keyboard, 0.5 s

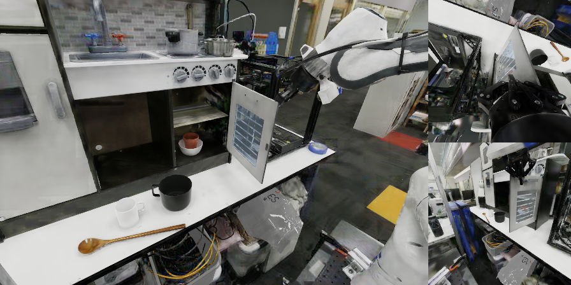R 220 237 696, -43 81 39, -65 2 -76, 0. Camera 540, 2 49 87, 100 -4 0

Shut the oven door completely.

> a56 s21 i1 q1 j2
